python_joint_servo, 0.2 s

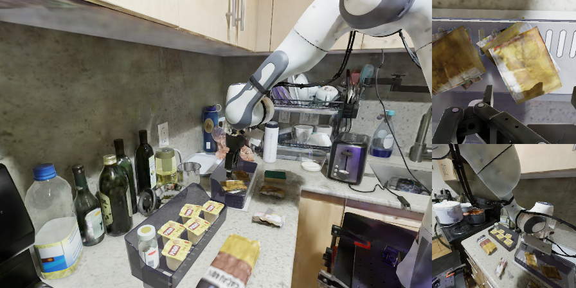R joints -17 27 2 -116 -1 147 -30, 600 -158 99, 6 -1 -100, -26 96 -3, 87. Camera 200 578 487, 52 -80 -31, -84 -55 1
arm.servo_j([-0.295, 0.471, 0.035, -2.020, -0.023, 2.558, -0.532])
arm.gripper.move(0.087)

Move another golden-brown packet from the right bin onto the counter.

arm.servo_j([-0.397, 0.430, 0.131, -2.062, -0.034, 2.579, -0.917])
arm.gripper.move(0.088)
